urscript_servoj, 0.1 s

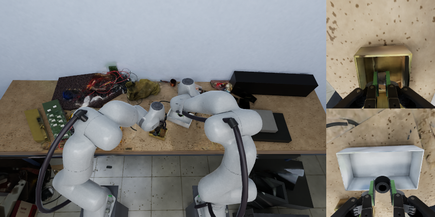R joints 0 21 15 -121 -6 140 44, 551 -175 99, -2 2 -100, -41 -91 -1, 30. L joints -27 27 -10 -126 8 152 -113, 436 -12 26, 0 0 -100, 94 -35 0, 15. Camera -153 -31 1262, 54 -1 -84, 0 -100 1
servoj([0.0087, 0.3583, 0.2608, -2.1200, -0.0987, 2.4392, 0.7722]) # right
rq_move(167) # right
servoj([-0.4717, 0.4655, -0.1798, -2.1947, 0.1476, 2.6503, -1.9681]) # left
rq_move(211) # left

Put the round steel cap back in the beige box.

servoj([0.0431, 0.4645, 0.2228, -2.0910, -0.1631, 2.5251, 0.8224]) # right
rq_move(255) # right
servoj([-0.4809, 0.4891, -0.1728, -2.1775, 0.1554, 2.6577, -1.9777]) # left
rq_move(255) # left
